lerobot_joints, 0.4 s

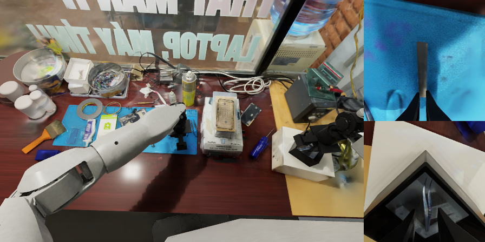R joints 41 -56 -19 116 32 -18 78, 300 -490 152, 0 0 -100, 99 -12 0, 25. L joints 47 23 -84 -77 -50 -35 66, 513 -17 18, -1 -2 -100, 9 100 -2, 7. Torso joints -189. Base. Head -12 62. Camera 170 47 818, 46 -10 -88, -21 -98 0
{"right_j1.pos": 40.8, "right_j2.pos": -56.1, "right_j3.pos": -18.6, "right_j4.pos": 115.8, "right_j5.pos": 31.9, "right_j6.pos": -18.3, "right_j7.pos": 78.0, "right_grip.pos": 28, "left_j1.pos": 47.0, "left_j2.pos": 22.5, "left_j3.pos": -83.7, "left_j4.pos": -76.6, "left_j5.pos": -50.3, "left_j6.pos": -34.6, "left_j7.pos": 66.1, "left_grip.pos": 8, "t1.pos": -188.9, "forward.pos": 0.0, "left.pos": 0.0, "turn_left.pos": 0.0, "pan.pos": -12.3, "tilt.pos": 62.0}

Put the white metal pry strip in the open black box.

{"right_j1.pos": 41.6, "right_j2.pos": -55.3, "right_j3.pos": -24.0, "right_j4.pos": 119.1, "right_j5.pos": 27.4, "right_j6.pos": -18.0, "right_j7.pos": 81.8, "right_grip.pos": 30, "left_j1.pos": 47.0, "left_j2.pos": 23.8, "left_j3.pos": -79.3, "left_j4.pos": -78.8, "left_j5.pos": -38.3, "left_j6.pos": -33.4, "left_j7.pos": 70.7, "left_grip.pos": 0, "t1.pos": -188.9, "forward.pos": 0.0, "left.pos": 0.0, "turn_left.pos": 0.0, "pan.pos": -12.3, "tilt.pos": 62.0}
